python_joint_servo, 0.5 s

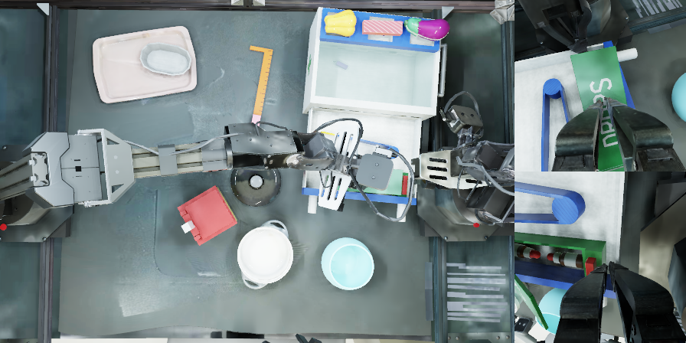R joints -34 -54 67 13 65 58, 28 -339 102, -6 26 -96, -9 -96 -25, 0. L joints 8 44 -32 -33 32 43, 29 -233 134, -21 -77 -61, -96 27 -1, 0. Camera 1 -1 861, 6 -3 -100, 0 -100 3
right.servo_j([-0.597, -0.939, 1.174, 0.219, 1.137, 1.012])
right.gripper.move(0.000)
left.servo_j([0.131, 0.770, -0.563, -0.571, 0.555, 0.748])
left.gripper.move(0.000)

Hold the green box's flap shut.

right.servo_j([-0.584, -0.924, 1.165, 0.217, 1.118, 1.023])
left.servo_j([0.134, 0.767, -0.435, -0.686, 0.467, 0.879])
